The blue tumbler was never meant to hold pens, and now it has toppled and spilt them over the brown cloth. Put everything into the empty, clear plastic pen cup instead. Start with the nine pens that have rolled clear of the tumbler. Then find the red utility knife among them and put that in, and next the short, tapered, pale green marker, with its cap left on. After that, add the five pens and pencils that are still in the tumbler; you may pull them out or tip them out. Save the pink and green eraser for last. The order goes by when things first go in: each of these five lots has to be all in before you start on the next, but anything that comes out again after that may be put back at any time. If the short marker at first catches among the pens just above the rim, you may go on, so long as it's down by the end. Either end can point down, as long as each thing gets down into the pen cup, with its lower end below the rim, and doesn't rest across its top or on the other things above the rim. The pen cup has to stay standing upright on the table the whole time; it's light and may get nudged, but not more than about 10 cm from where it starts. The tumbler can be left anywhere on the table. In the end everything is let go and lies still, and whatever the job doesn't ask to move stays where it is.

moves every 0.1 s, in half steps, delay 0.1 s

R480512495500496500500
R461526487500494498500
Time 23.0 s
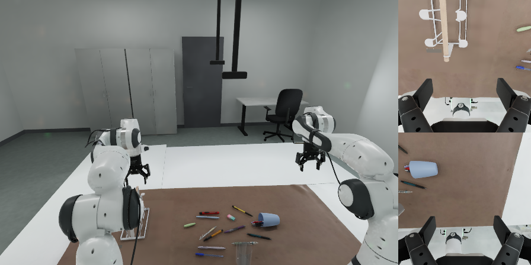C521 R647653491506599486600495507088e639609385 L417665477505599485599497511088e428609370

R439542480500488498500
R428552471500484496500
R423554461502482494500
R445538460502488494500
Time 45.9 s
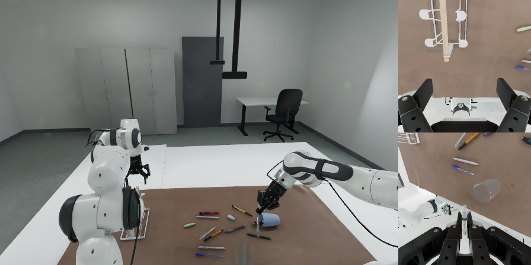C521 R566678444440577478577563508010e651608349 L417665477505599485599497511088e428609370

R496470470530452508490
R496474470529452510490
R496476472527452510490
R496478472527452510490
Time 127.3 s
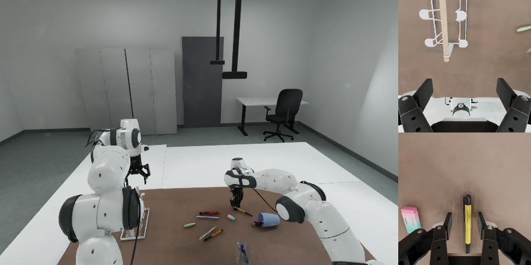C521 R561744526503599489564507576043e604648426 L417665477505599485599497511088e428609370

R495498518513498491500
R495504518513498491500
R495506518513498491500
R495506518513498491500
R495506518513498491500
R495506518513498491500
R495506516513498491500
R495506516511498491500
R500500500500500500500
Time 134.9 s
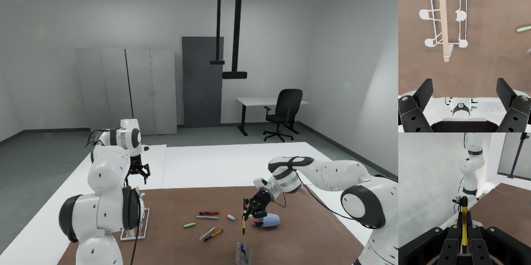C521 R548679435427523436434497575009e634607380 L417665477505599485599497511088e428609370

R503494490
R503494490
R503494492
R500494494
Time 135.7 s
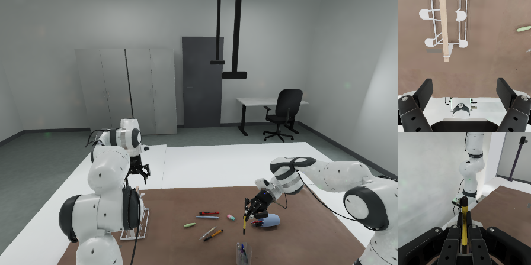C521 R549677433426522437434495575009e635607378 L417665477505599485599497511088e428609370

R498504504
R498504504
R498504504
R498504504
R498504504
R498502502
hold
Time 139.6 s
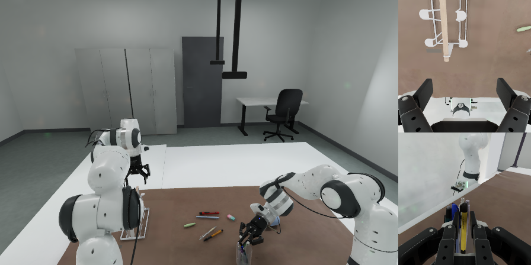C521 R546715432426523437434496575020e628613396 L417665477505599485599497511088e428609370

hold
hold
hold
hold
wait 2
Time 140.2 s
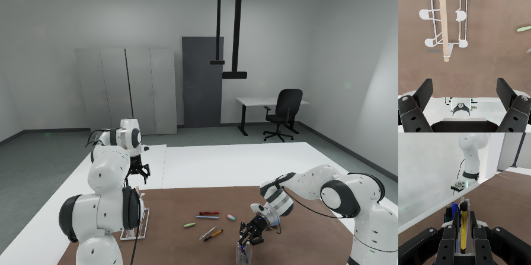C521 R546715432426523437435496576020e628613397 L417665477505599485599497511088e428609370

hold
R511482509
R523464520
R532446532507498488500
R539430541516498475500
R534426536523496461500
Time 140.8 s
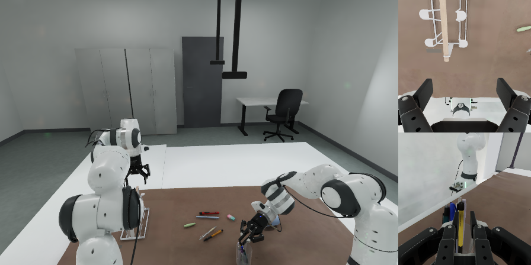C521 R548713435425524438435495576020e629613396 L417665477505599485599497511088e428609370

R524426530529496452500
R508436525534498448500
R495446520534500446500
R481458519534500448500
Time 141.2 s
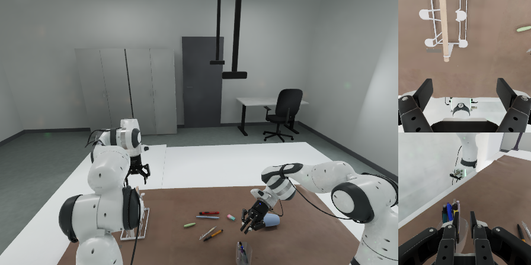C521 R550704442432545442434498575020e631609386 L417665477505599485599497511088e428609370

R474466522534500448500
R468472528534500448500
R464476532534502450500
R457480535534502450500
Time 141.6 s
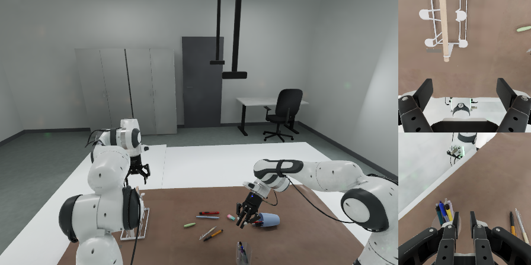C521 R545700445446569451434502575020e631607379 L417665477505599485599497511088e428609370

R455482537535502452500
R451488541535504452500
R445494544535504454500
R441506548533504454500
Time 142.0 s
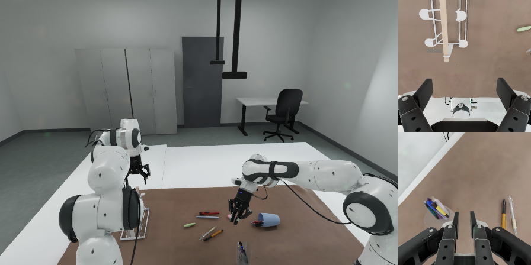C521 R539698449464587465436505577020e628607378 L417665477505599485599497511088e428609370

R436514554533504454500
R432522557533504456505
R430526559533504456505
R430532557535504458506
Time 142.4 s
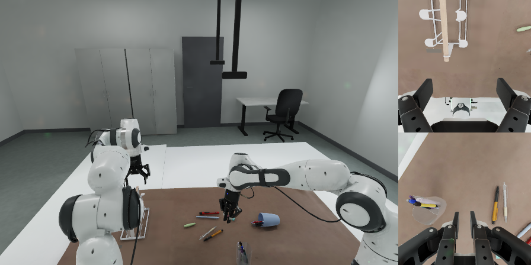C521 R531701454486597481438506578023e623610383 L417665477505599485599497511088e428609370

R432536557535506458500
R436542556537506456500
R440544554537506456500
R444550550537506456500
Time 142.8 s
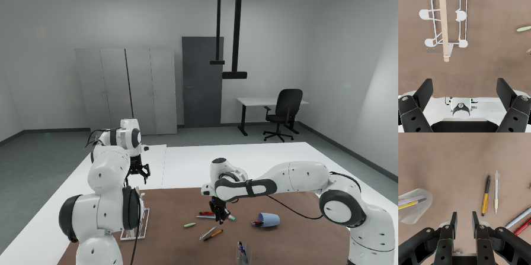C521 R523708460506600497440506580026e613615392 L417665477505599485599497511088e428609370

R446554550537506456500
R453560549539506457500
R457564549541506457500
R461566545541504461500
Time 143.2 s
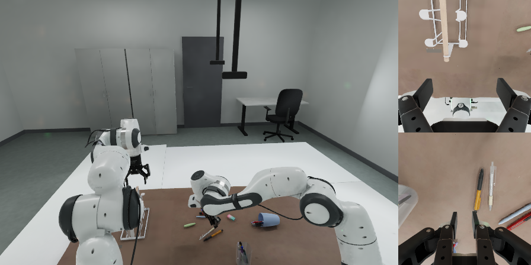C521 R518719465528595513442506581026e600625399 L417665477505599485599497511088e428609370

R467562540536504466500
R471552536534504472500
R480524531527504480500
R482512527521502487500
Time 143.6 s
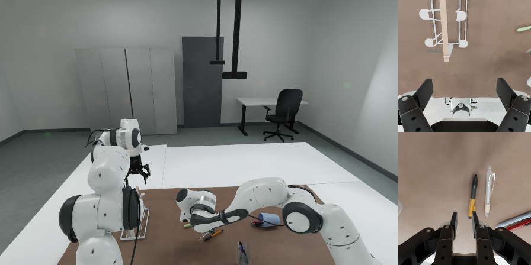C521 R515732467543587524444505583026e589635402 L417665477505599485599497511088e428609370

R484504525517502493500
R488500523516500495500
R491500521516500497500
R489500517516500497500
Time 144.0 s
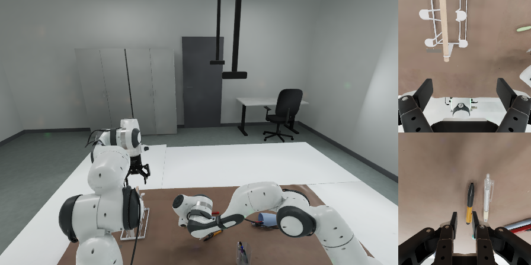C521 R514737469546585526445505583026e585640403 L417665477505599485599497511088e428609370

R487500517514500497500
R485500517514500497500
R483500519516498499500
R483500519516498499500
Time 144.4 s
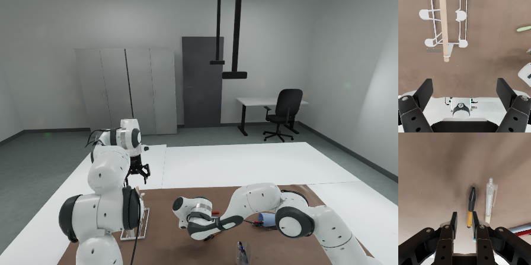C521 R515740468548584525445506584026e584641403 L417665477505599485599497511088e428609370

R483494519516498499500
R483488519514498499500
R483484519514498499500
R483480519514498499500
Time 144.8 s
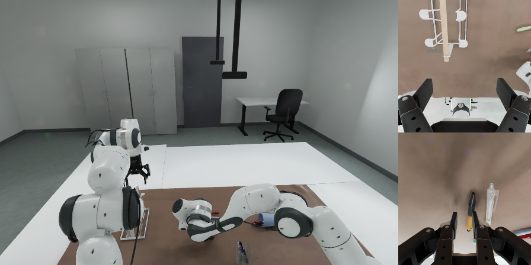C521 R515742468548584526445506584026e584642403 L417665477505599485599497511088e428609370

R483480519514498499500
R483480519514498499500
R485484513512500501500
R489490507508500501500
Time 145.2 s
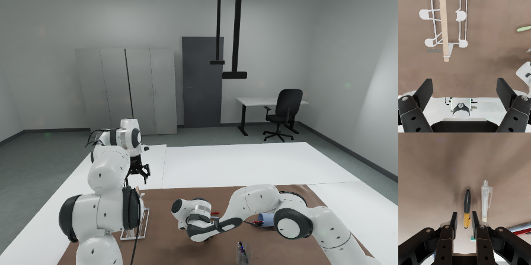C521 R513740470548583529445503583026e583642403 L417665477505599485599497511088e428609370

R498496504
R502500504
R504502502
hold
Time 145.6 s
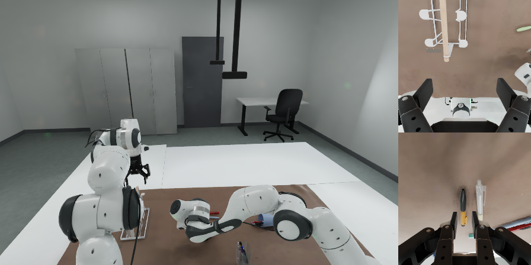C521 R512739471548582532445500583026e582642402 L417665477505599485599497511088e428609370

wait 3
R502508500
R502516500
R502522500
R502522500
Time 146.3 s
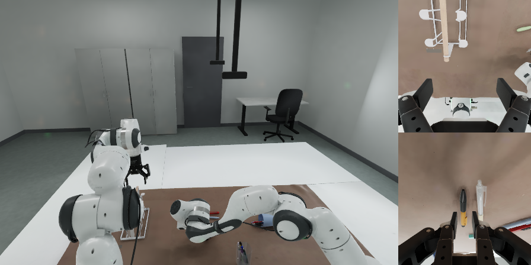C521 R512740471548582531445500583026e582643402 L417665477505599485599497511088e428609370

R502522500
R504520500
R504520498
R506516500
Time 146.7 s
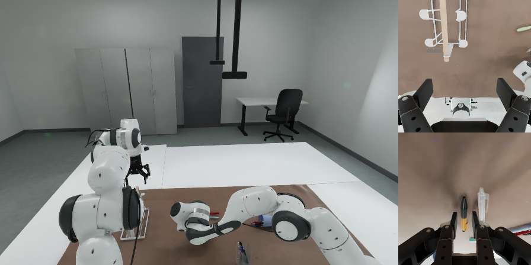C521 R512743470548582531445501584026e581644403 L417665477505599485599497511088e428609370

R506510500
R506506500
R506504500
R506502498
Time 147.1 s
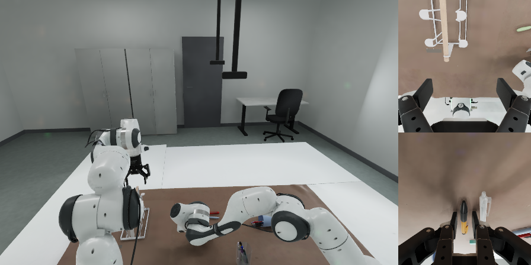C521 R512744470548582531445501584026e581645403 L417665477505599485599497511088e428609370

R506502498
R506502498
R506502498
R506500496
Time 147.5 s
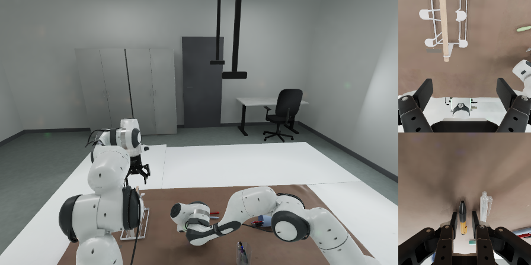C521 R512744471548582531445500584026e581645403 L417665477505599485599497511088e428609370

R506500496
R506500494
R506500494
R506500494
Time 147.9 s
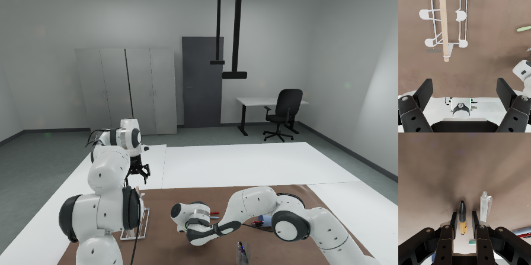C521 R512744471548582532445500583026e581644403 L417665477505599485599497511088e428609370

R506500494
R504500496
hold
hold
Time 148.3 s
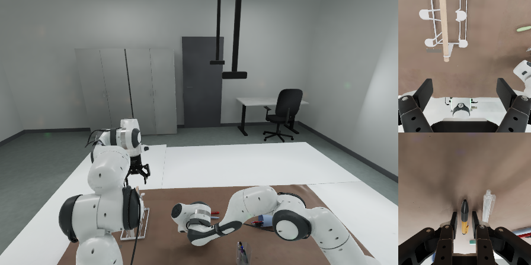C521 R513744471548582532445500583026e582643403 L417665477505599485599497511088e428609370

hold
hold
R498500498500500500474
R498500498500500500474
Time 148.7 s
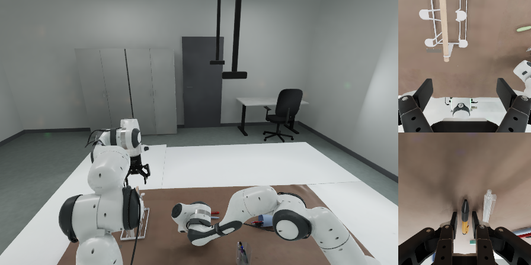C521 R513744471548582531445500583026e582643403 L417665477505599485599497511088e428609370

R498500498500500500474
R498502498500500500489
R498502500500500500490
R498502500500500500490
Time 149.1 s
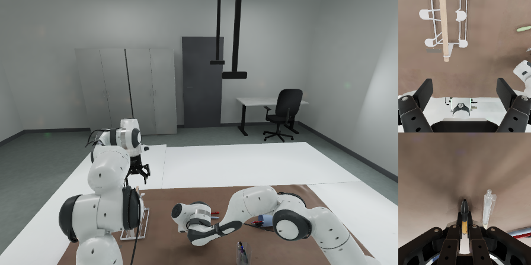C521 R513744470548582532445500583010e583643403 L417665477505599485599497511088e428609370

R498502500500500500490
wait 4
R498486498
R498472498498500502490
R502430496493500508490
R506390494487500515490
R517356487478498523490
R532336478472496528490
R546334469470494532490
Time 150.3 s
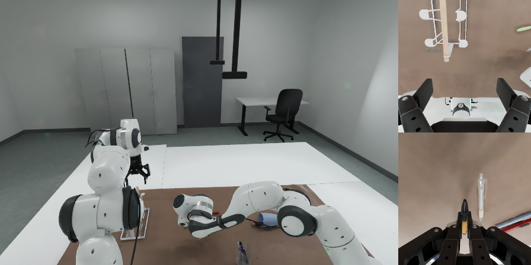C521 R512733470541587527445500583010e588637402 L417665477505599485599497511088e428609370

R553340462470494534490
R561352452469492536490
R568360445469492538490
R574370439469492540490
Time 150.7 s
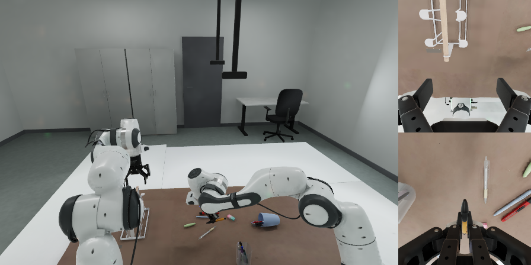C521 R517710466525596513444503583010e603622397 L417665477505599485599497511088e428609370

R579376437469492542490
R583388434471492542490
R583398434471492542490
R583412432473492544490
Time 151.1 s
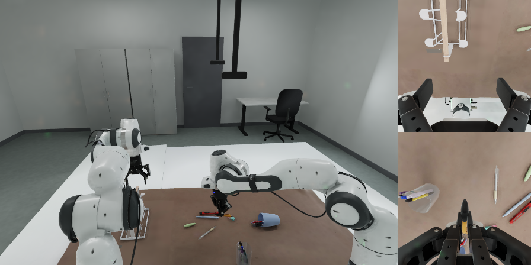C521 R527692457505600497441505581010e618612385 L417665477505599485599497511088e428609370

R581422433473492544490
R579436435475492546490
R577444433473492546490
R573456433473492546490
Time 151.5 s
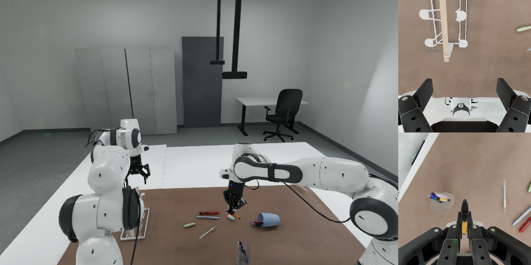C521 R538683449484597482439505579010e629607372 L417665477505599485599497511088e428609370

R569462435473492548490
R545470453481492537490
R539478457483492537490
R531482458481492539490
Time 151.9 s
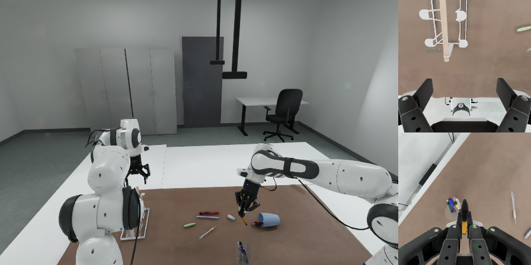C521 R548680441467589469437503578010e636606363 L417665477505599485599497511088e428609370

R523482463484492535490
R522486471484494535490
R518486475486494535490
R514486477486494533490
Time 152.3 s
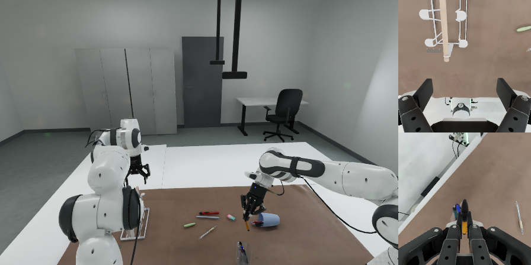C521 R551682437456581461436502577010e639606361 L417665477505599485599497511088e428609370

R511482481490496529490
R507482484492496526490
R503482488494496524490
R501482488494496524490
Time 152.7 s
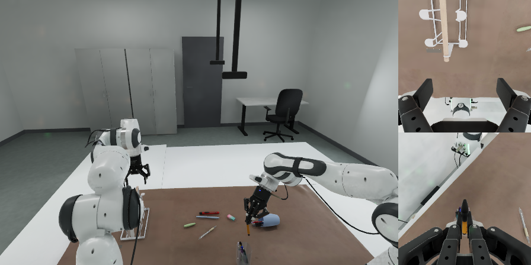C521 R553685435449574456435501576010e640606361 L417665477505599485599497511088e428609370

R501484490494496522490
R500480494497496520490
R498476498499496516490
R496472500501496514490
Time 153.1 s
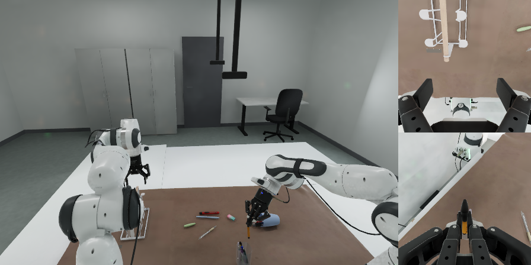C521 R554687434446570454435500576010e641606361 L417665477505599485599497511088e428609370

R496470500501496514490
R494470500501496514490
R494470500501496512490
R498474502501498510490
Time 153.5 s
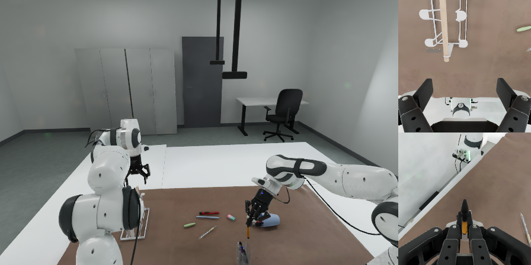C521 R554686434444568453435498576010e641606361 L417665477505599485599497511088e428609370

R500478502502498506490
R500482502
R500490502
R498496502
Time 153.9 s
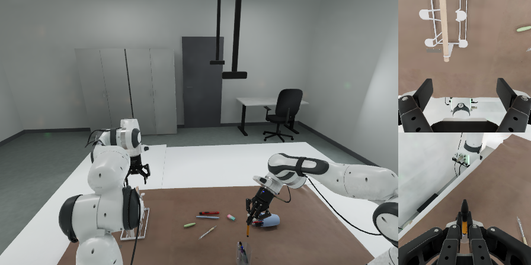C521 R554684434442567453434496575010e641606361 L417665477505599485599497511088e428609370

hold
hold
hold
hold
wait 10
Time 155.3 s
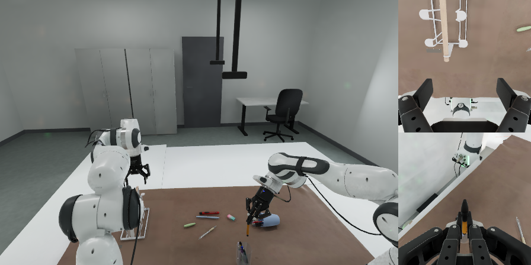C521 R554683434442567453434495575010e642606361 L417665477505599485599497511088e428609370

hold
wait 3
R500518502502500500490
R500540502504498500490
R500568502
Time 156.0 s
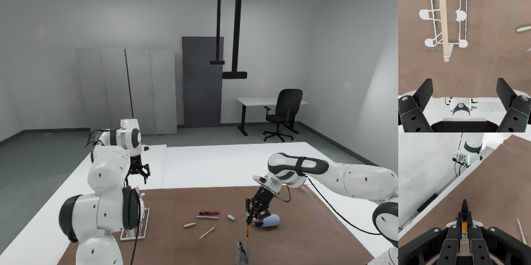C521 R553684434442567453434496575010e641606361 L417665477505599485599497511088e428609370

R502594500
R502590496
R503594492
R499592488
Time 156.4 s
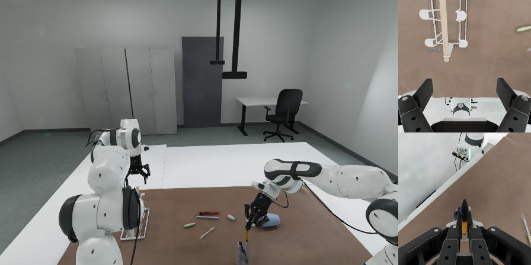C521 R554695435444568453433496574010e639606365 L417665477505599485599497511088e428609370

R497578488
R497574486
R495566486
R495560486
